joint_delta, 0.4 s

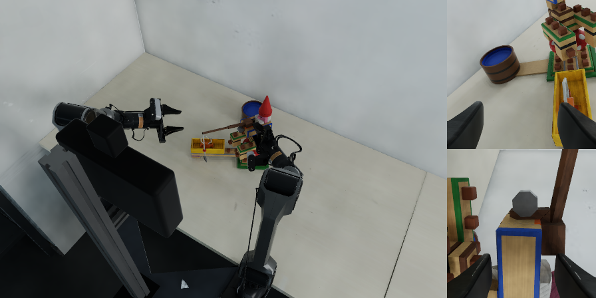R joints 10 110 -52 -57 -64 -60, 413 -62 196, 53 84 -8, 5 7 100, 50. L joints 17 85 -25 73 -57 -13, 326 212 176, 72 -61 -32, -69 -62 -37, 57. Camera -346 -411 1176, 51 33 -79, 53 -85 -1

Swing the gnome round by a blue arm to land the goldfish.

R426444576439471523501 L500500500500500500501
